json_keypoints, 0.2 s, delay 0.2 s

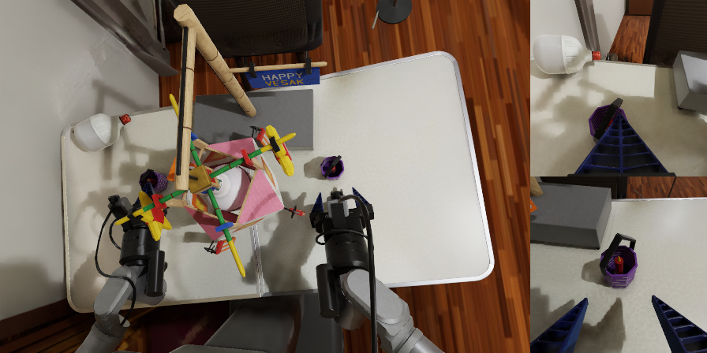R 335 -228 77, 79 11 -61, 15 -99 3, 81. L 362 281 109, 89 22 -40, 24 -97 0, 0. Camera 284 -201 903, 11 19 -98, 0 -98 -19
{"right": {"points": [241.0, -240.2, 150.2, 327.6, -177.5, 75.7, 343.3, -277.7, 78.7]}, "left": {"points": [255.5, 254.6, 157.7, 364.6, 271.0, 109.3, 359.8, 290.4, 109.2]}}

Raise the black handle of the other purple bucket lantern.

{"right": {"points": [241.0, -240.1, 150.0, 327.4, -176.8, 75.4, 343.4, -277.9, 78.5]}, "left": {"points": [254.2, 259.5, 162.5, 363.1, 276.5, 114.2, 358.3, 295.9, 114.3]}}
